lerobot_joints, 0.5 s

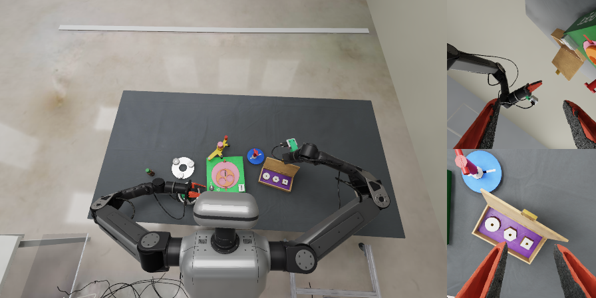R joints 47 120 -53 -9 -86 54, 417 -316 243, 25 0 -97, 23 -97 5, 43. L joints 3 121 -64 -82 37 -93, 263 125 157, -8 -100 -2, 74 -5 -67, 59. Camera 78 5 1225, 37 1 -93, 3 -100 0
{"right_j1.pos": 46.9, "right_j2.pos": 120.0, "right_j3.pos": -53.2, "right_j4.pos": -8.9, "right_j5.pos": -86.5, "right_j6.pos": 54.4, "right_grip.pos": 44, "left_j1.pos": 2.7, "left_j2.pos": 121.4, "left_j3.pos": -64.2, "left_j4.pos": -82.5, "left_j5.pos": 37.0, "left_j6.pos": -93.4, "left_grip.pos": 61}

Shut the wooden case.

{"right_j1.pos": 41.0, "right_j2.pos": 123.2, "right_j3.pos": -63.1, "right_j4.pos": -11.0, "right_j5.pos": -82.9, "right_j6.pos": 48.6, "right_grip.pos": 44, "left_j1.pos": 2.7, "left_j2.pos": 121.4, "left_j3.pos": -64.2, "left_j4.pos": -82.5, "left_j5.pos": 37.0, "left_j6.pos": -93.4, "left_grip.pos": 61}
